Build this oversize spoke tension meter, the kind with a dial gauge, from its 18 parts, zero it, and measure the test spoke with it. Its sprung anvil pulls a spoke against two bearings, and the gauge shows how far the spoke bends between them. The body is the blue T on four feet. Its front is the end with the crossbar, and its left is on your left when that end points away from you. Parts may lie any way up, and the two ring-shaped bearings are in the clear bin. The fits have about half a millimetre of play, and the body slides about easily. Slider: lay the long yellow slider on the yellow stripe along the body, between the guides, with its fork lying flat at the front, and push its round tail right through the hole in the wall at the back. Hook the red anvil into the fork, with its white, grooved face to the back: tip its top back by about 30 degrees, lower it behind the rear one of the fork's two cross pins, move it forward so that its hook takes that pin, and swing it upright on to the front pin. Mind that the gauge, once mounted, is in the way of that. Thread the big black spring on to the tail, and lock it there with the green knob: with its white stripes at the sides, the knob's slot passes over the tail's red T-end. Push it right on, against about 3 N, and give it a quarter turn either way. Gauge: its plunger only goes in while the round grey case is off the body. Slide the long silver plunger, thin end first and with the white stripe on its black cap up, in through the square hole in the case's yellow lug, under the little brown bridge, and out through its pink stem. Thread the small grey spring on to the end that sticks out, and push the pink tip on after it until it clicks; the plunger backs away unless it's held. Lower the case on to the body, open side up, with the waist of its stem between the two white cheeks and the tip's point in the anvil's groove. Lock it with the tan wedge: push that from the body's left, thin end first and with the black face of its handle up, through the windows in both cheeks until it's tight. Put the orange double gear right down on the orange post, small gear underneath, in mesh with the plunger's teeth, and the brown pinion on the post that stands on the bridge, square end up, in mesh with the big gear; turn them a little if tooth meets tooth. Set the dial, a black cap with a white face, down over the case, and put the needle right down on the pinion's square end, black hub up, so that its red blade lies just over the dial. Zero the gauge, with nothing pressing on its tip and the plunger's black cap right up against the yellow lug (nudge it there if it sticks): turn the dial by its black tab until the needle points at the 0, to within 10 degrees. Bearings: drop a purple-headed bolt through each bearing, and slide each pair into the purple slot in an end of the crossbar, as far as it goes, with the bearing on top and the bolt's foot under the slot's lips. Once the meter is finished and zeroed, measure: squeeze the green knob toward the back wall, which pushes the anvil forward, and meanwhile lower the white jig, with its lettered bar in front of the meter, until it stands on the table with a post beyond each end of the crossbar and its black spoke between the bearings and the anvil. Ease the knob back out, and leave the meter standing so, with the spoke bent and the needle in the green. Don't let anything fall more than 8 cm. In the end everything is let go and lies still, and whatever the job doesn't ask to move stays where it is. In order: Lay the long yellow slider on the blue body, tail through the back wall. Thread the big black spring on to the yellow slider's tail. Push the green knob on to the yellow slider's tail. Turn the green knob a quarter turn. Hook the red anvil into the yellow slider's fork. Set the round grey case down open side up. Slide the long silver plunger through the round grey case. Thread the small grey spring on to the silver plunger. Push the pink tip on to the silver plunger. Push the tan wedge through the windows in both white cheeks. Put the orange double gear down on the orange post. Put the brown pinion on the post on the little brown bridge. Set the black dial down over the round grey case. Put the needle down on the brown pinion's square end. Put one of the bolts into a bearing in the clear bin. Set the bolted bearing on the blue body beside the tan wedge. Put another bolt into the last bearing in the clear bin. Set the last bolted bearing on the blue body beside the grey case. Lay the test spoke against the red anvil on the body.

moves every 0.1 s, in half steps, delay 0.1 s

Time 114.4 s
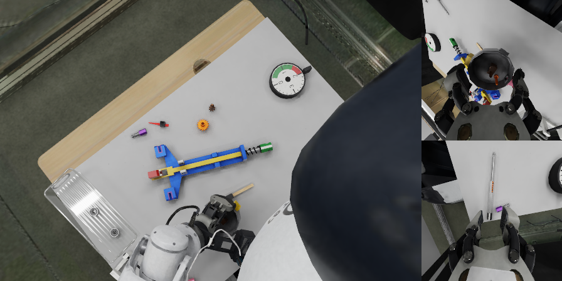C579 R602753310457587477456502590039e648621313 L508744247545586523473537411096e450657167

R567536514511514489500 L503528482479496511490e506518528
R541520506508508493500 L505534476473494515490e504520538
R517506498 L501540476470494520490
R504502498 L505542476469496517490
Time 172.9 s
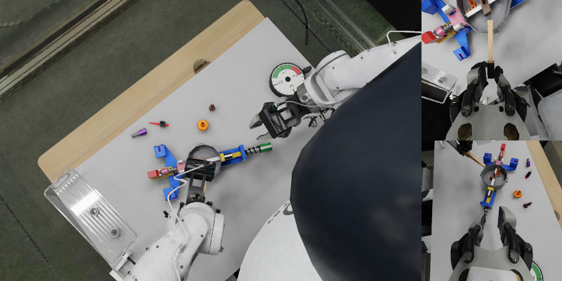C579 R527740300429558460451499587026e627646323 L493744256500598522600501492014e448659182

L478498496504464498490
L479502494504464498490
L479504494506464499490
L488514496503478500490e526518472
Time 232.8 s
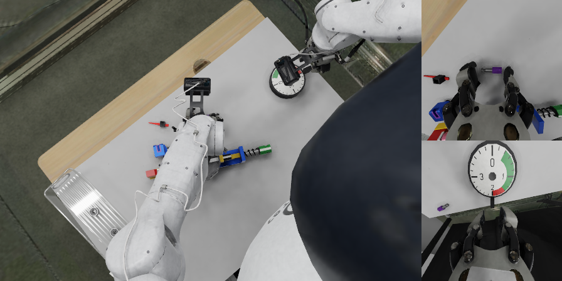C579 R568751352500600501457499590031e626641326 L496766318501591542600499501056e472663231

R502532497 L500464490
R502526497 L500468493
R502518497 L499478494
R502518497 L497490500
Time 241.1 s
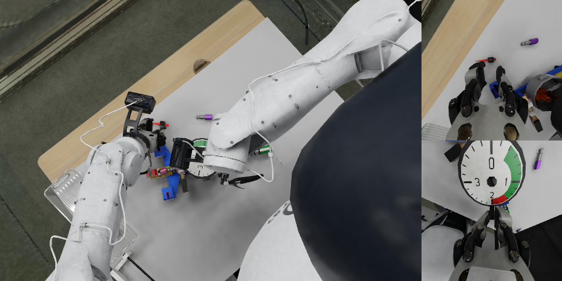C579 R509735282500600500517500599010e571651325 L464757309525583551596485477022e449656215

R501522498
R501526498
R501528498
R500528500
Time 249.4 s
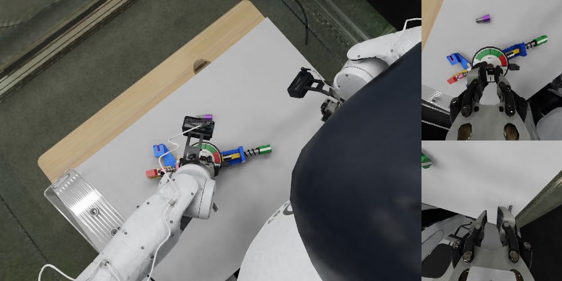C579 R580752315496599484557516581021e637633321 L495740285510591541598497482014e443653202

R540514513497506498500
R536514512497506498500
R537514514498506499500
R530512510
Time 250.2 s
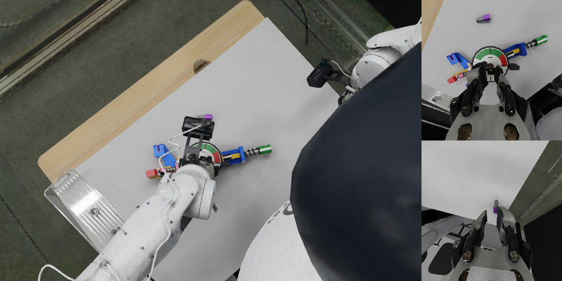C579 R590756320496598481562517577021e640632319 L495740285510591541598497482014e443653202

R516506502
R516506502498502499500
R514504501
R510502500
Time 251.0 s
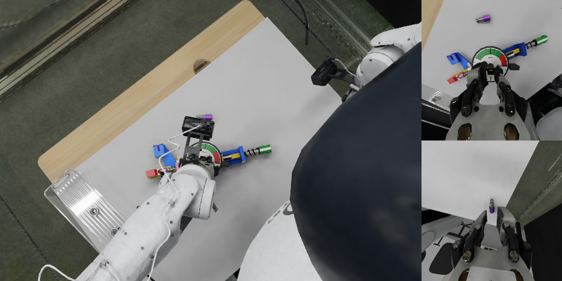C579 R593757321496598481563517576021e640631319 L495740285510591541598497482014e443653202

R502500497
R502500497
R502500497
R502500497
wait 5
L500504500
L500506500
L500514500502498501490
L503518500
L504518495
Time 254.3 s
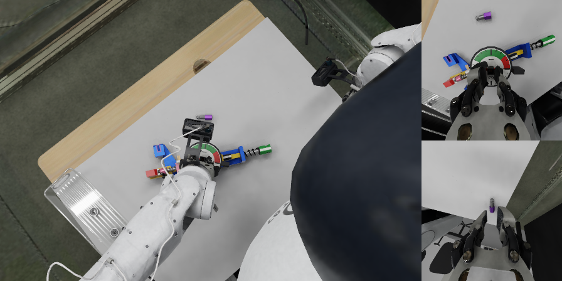C579 R593757321496598481563518576021e640631319 L495745286509590542599498483015e445655202

L500502497498500499507
hold
hold
hold
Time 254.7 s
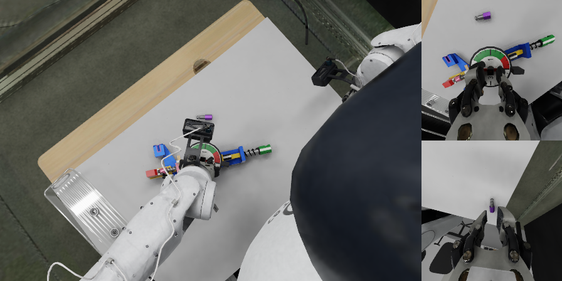C579 R593757321496598481563518576021e640632319 L495745286510590541599497483023e444655202

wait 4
R500514497 L499484492
R499526494 L497470485
R499530492501502498500 L500464490
R500524493 L501468496
R499516494 L501476498
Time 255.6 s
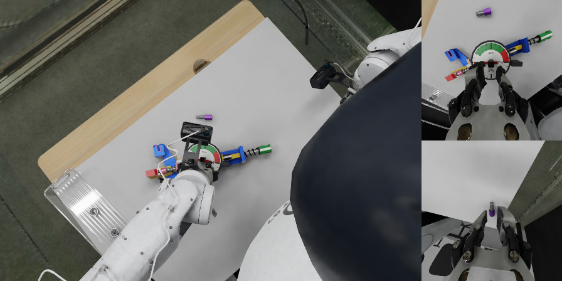C579 R593762320496598481563517575021e638634319 L494740282510591540599497483023e443653200

R501516496 L500486503
R501516496 L502492504
R501516496 L502494504
R498516496 L501494506
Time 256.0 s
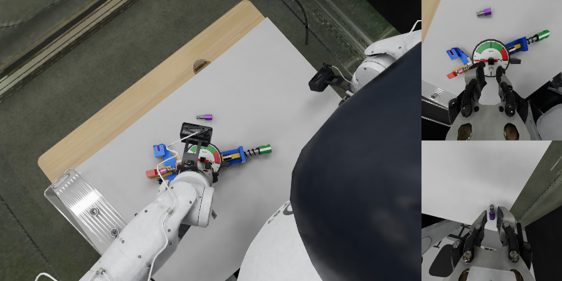C579 R593765319497598481564517575021e637636320 L494739282510591540599497483023e442652199

R499516494 L501494506
R501514496 L502494507
R500508497 L502494507
L504494505
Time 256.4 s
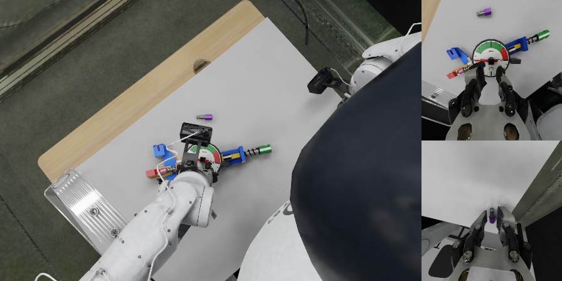C579 R593767318497598481564517575021e636638320 L494739282510591540599497483023e442652199

L504494505
L504494505
L504494505
L504494505
L501496506
L499498504
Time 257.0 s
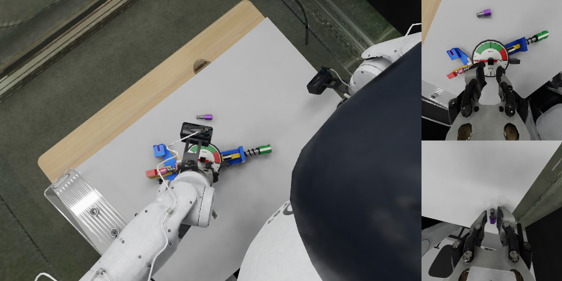C579 R593767318497598481564517575021e636638320 L494739282510591541599497484023e442652199

hold
hold
R500500500500500500479
R500500500500500500479
R500500500500500500491
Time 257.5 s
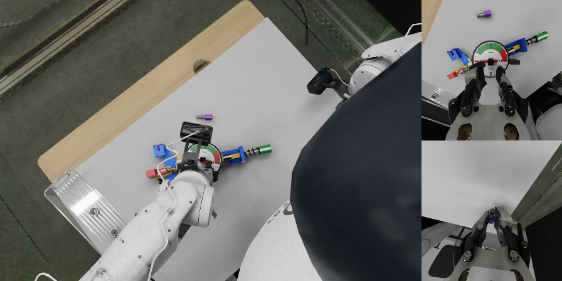C579 R593767318496598481564517575009e637637320 L494738282510591541599497484023e442652199

R503500500500500500492
R503500500500500500492
R502500501500500500492
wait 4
R503472500 L496488505510506510505
R503444500 L491478511520510520505
R467446500496504502492 L495476506520510520500
R437458497492508504492 L495480504517508518500
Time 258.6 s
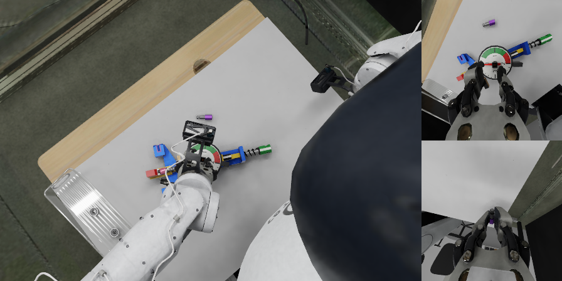C579 R593760317497598479565517574009e638634320 L493735285502586551597511479027e441651199

R437470497494506505492 L496486502512506514500
R437478497494508505492 L499488502511506511500
R429480494489510504492 L498486503513508513500
R421478495488510506492 L496484502512508514500
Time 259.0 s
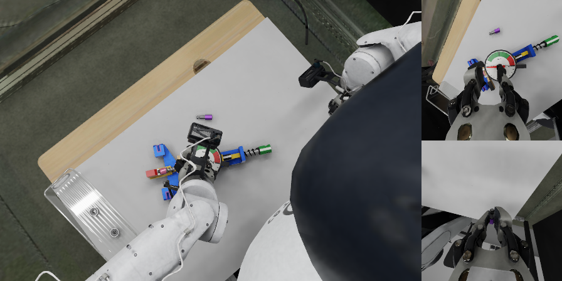C579 R580755315494596473569524568009e636635321 L491731287496580560594523476027e440650199

R447484500495506504492 L498490499508504509500
R448486498495506504492 L498492499508504509500e503506490
R436482491489510501492 L496488502511504511500e503508487
R421478495489510504492 L497490498511504511500
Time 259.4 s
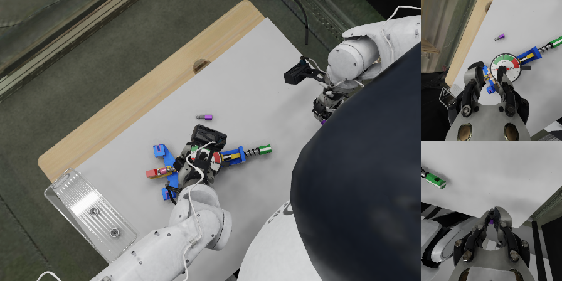C579 R569752314490594467574529561009e632639323 L490728288491574567591534475027e440650199

R447484500494506505492 L500494497507504508500
R448484498493506502492 L500494497505504509500
R436482494489510501492 L495486504512506514500
R419476494488510503492e468532503 L498486503515508514500e505510484
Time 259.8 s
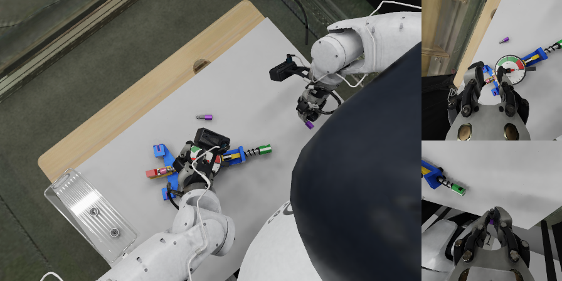C579 R559749313488592462576533555009e627642324 L489726289488568572587542474027e440650198

R448484498493506502492e480524500 L498494499507504508500e507514478
R449486494492506504492 L498498493505502506500
R440484489489510501492 L496488502511504511500
R423478492488510503492 L497488500513506513500
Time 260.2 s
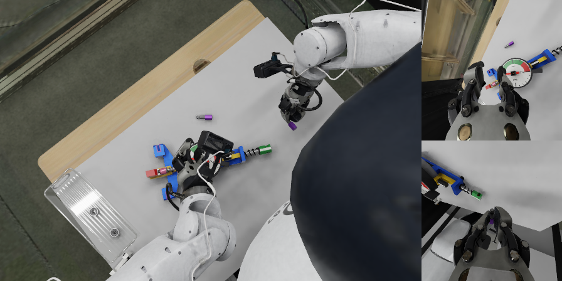C579 R546745311484588456580538547009e621647325 L488722291486559579581553475027e441652196

R447484497493506502492 L498496499507504508500e506510482
R448484498493506502492 L494494501508504509500e509512479
R436480494489510501492 L493492500510504513500
R422476493486510502492 L492490501512504514500
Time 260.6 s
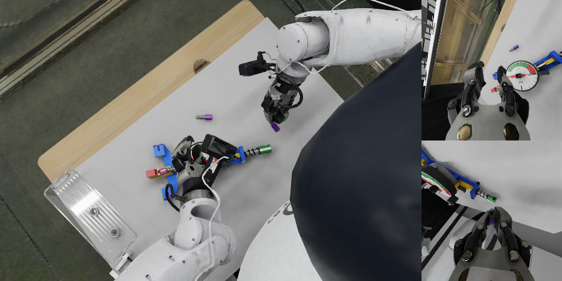C579 R534742310480585450582542539009e614650326 L487719292485551585575562477027e442653194

R448484495492506501492 L496498499507502508500
R450484497493506502492 L498504496e507512480
R436480494490508500492 L501502496e509512479
R422474493487510500492 L500506493
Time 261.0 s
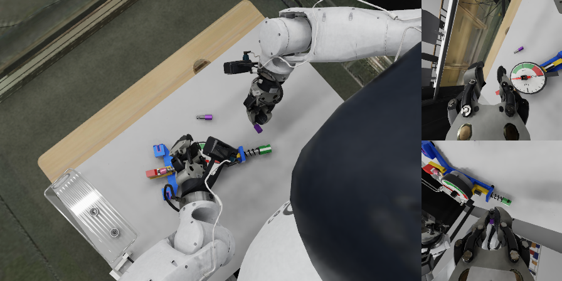C579 R525740308478581446584544532009e607653326 L486718292484547587572565478027e442654192

R447482497492506501492 L502502497
R450484497492506501492e465518493 L502502497
R438480493487508500492e455520490 L502502497
R424476487486508502492 L502502497e508510483
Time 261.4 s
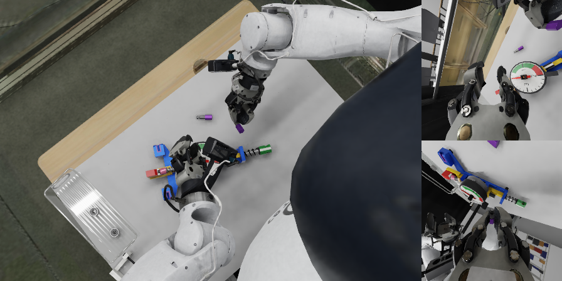C579 R511736307475576440586546523009e597656325 L486719292484547587573565478027e443655191

R449484494492506501492 L502502497e509510482
R448482495492506501492 L499504494
R438480495487508500492 L501502496
R428474492487508500492
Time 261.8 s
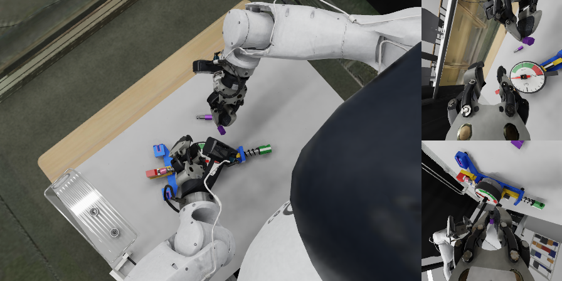C579 R502734305473572436587547516009e589658324 L486719292483548586573565478027e444656189

R450482497490506500492
R458484496492504501492
R460486497493504500492
R460484497494504501492
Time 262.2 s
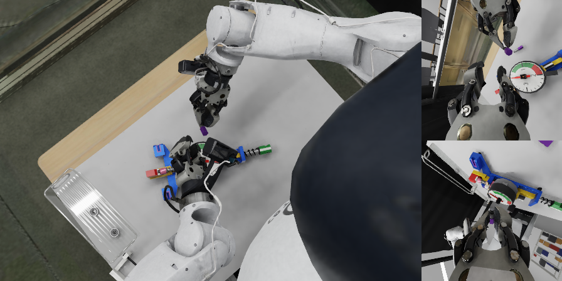C579 R491731304470567432588547508009e579659322 L486719292484548586573565478027e444656189

R467486497494504501492 Le506506489
R474488498 Le507508488
R478490499497502500492
R481490498497502500492
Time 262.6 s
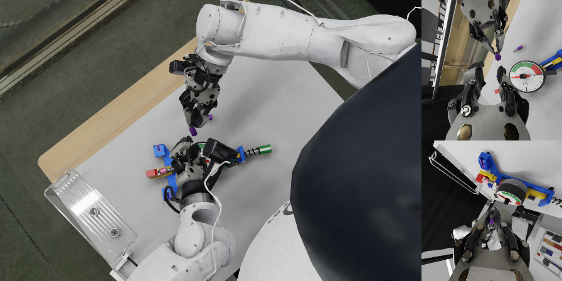C579 R486729303469565431588547505009e573658321 L487719292484548586573565478027e444657188

R481490498497502500492
R481490498496502502492
R483490499
R487492500497500500492
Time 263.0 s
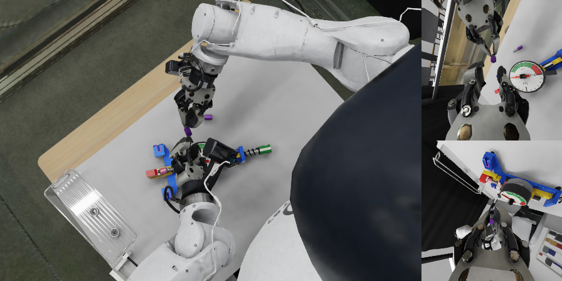C579 R483728303468564430588547503009e571658320 L487719292484548586573565478027e445657187

R491492498
R496496499
R497496500e500492507
R497496500e500492507
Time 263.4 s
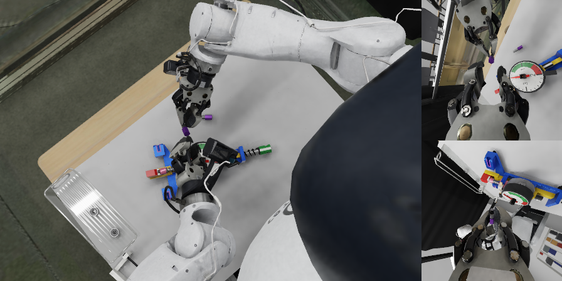C579 R482728302468563429588547502009e569657320 L487719292484548586573565478027e445657187

hold
hold
R497498500
R497498500
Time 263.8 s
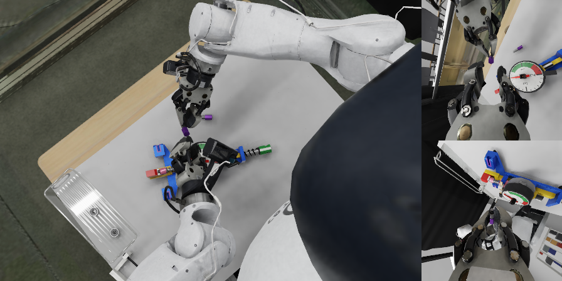C579 R482728303468563429588547502009e569657320 L487719292484548586573565478027e445657188

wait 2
L497508513
L496514525
L492514527500502500500
L493510522
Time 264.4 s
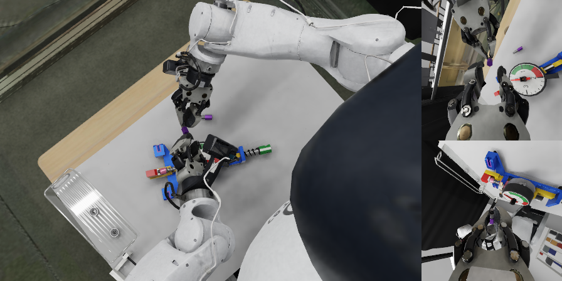C579 R482728303468563430588547502009e569657320 L487721295485548586573564477027e445658189

L490508520
L494506518
L493506515
L493506515
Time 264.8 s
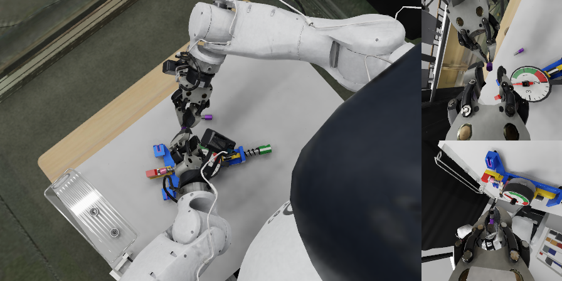C579 R482728303468563429588547502009e569657320 L486723298485548587573564477027e446658191

L493506515
L495504514
L497502508
L496500505
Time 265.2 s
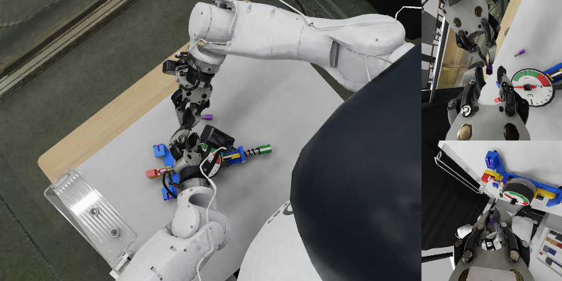C579 R482728303468563429588547502009e569657320 L485724300485548586573564477027e447659193

L498498503
L496498502
L496500502
L498498503
L498498503
L496500502
L498500503
L498500503
L496500502
L496500502
L496500502
L495500504
L495500504
L495498504
L495498504
L496498502
L496500502
L496498502
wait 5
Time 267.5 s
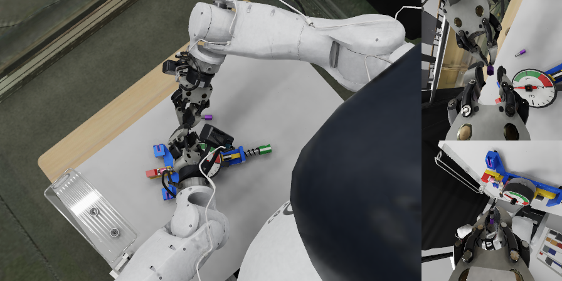C579 R482728303468563429588547502009e569657320 L485724300485548587573565477027e447659193

hold
L500502500500500500473
L500502500500500500473
L500502500500500500486
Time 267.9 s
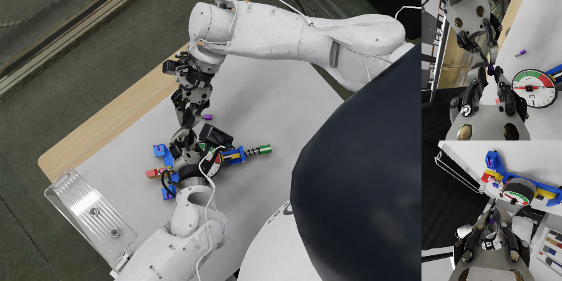C579 R482728303468563429588547502009e569657320 L485723300485548587573565477014e447659193

L500500500500500500487
L500500500500500500487
L500502500500500500487
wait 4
R500500500500500500514
R500500500500500500512
R500500500500500500509
hold
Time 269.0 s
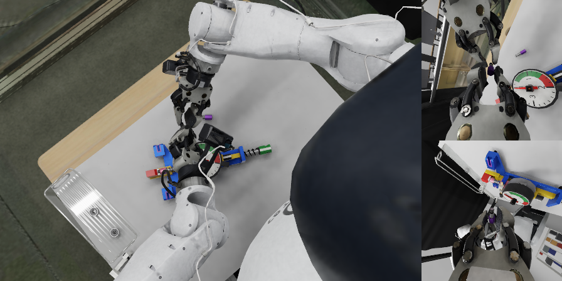C579 R482728303468563429588547502019e569656321 L485724300485548587573565477014e447659193

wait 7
R511480521
R521462541
R515474537
R511490526509496502500 L499492484
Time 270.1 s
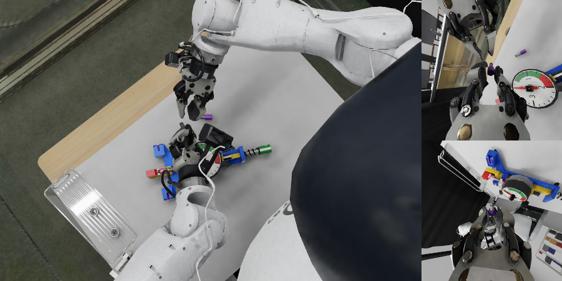C579 R484723308468563430588547502019e571654323 L485724300485548587573565477014e446658192

R513494523513492503500 L498484470497500500490
R511504521519488505500 L480482454487502497490
R507518510522484507500 L463480449480506497490
R506520502519486505500 L453474456481504498490
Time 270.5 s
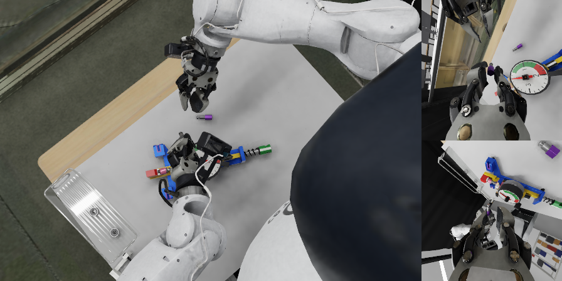C579 R486724311471570435585550516019e573652325 L482721291488556582574561470014e442653186

R508520503519488505500 L452480458481504498490
R506520505522486504500 L448488453478506496490
R505520504520484503500e497486508 L445490453478508499490
R505520504518484503500e492486507 L446496456480508500490
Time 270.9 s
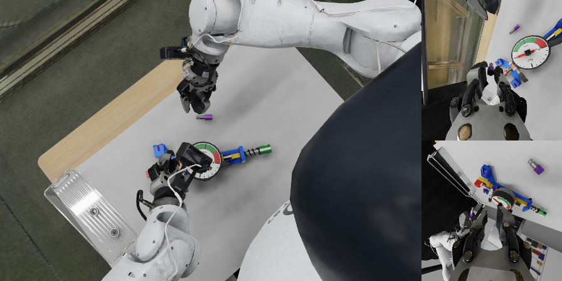C579 R487727312474577442582549529019e573652325 L474720282493568573574553458014e437643178

R506520505519484502500 L448504453480506497490
R505520504520484503500 L445508450478506496490
R503518502520482503500 L445510453478506496490
R504520501519482502500 L441512455480506497490
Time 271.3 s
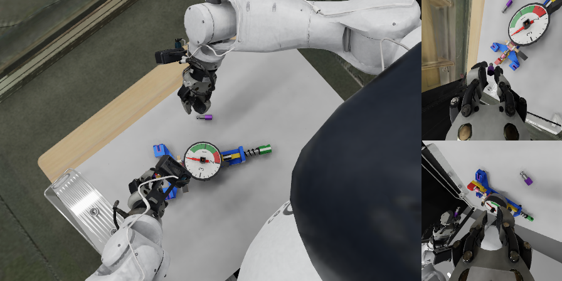C579 R488731313478584450576546545019e572650326 L466722271500579561573542446014e434634171

R503520502519482502500 L441514452478506499490
R503512500512490501500 L459508474487502500490
R502512501510490500500 L461510475488504499490
R505518506516484499500 L458518460484508495490
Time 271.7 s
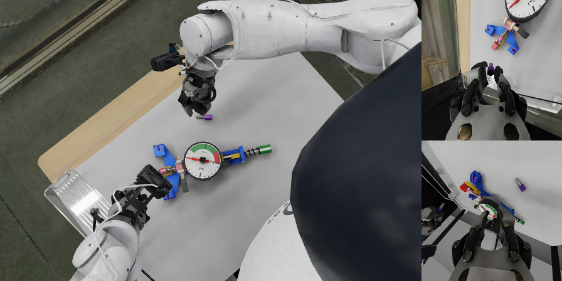C579 R488734313482589458571542557019e571649326 L458725262505586550571532438014e434629167

R505520504517482501500 L441522452480506497490e502490484
R502512501512490501500 L460514470486502499490
R502512501511490499500 L464518472487502497490
R505516504516484499500 L462530458482506494490
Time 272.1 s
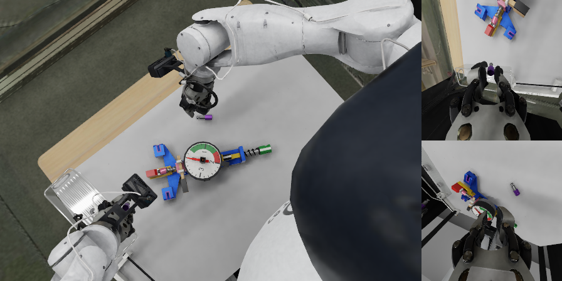C579 R489738313486593466564535569019e569648326 L450730253511592538569520430014e434627165

R505518504517480501500 L448534455481506495490
R503512502511488499500 L467520474488504499490
R502512501511490499500 L468526476490502500490
R504516505514484498500 L466538466485506496490
